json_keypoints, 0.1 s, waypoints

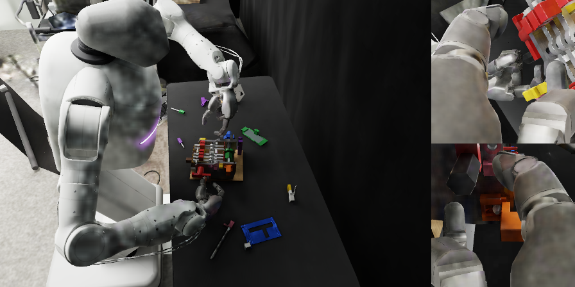R 317 -116 83, -1 98 -17, -69 12 71, 38, tips -49 -72 199, -46 -118 199, -24 -78 97, -5 -82 91, 16 -87 80. L 345 74 191, -66 -20 -72, 73 -42 -55, 47, tips -50 67 199, -48 123 199, -25 77 99, -5 79 94, 14 83 85. Camera 259 -829 1058, 8 68 -73, 99 -12 0
{"right": {"points": [319.1, -233.8, 103.8, 337.3, -119.0, 62.3, 297.4, -112.3, 103.3], "thumb": [-48.9, -71.9, 198.6], "index": [-45.7, -118.1, 199.2], "middle": [-24.3, -77.8, 96.6], "ring": [-4.5, -81.7, 91.4], "little": [16.2, -87.3, 80.5]}, "left": {"points": [423.8, 98.3, 278.3, 369.1, 60.1, 173.1, 320.3, 88.1, 209.7], "thumb": [-49.6, 67.1, 198.9], "index": [-47.8, 123.2, 198.9], "middle": [-25.3, 76.8, 99.4], "ring": [-5.3, 79.2, 94.0], "little": [13.7, 82.8, 84.6]}}

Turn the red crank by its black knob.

{"right": {"points": [321.2, -228.4, 100.0, 339.0, -113.6, 57.3, 296.5, -107.1, 99.9], "thumb": [-48.9, -72.0, 198.6], "index": [-45.6, -117.8, 199.1]}, "left": {"points": [423.1, 99.7, 279.0, 370.3, 59.9, 173.1, 319.4, 88.6, 210.3], "thumb": [-49.3, 67.9, 198.7], "index": [-47.3, 121.7, 198.6]}}
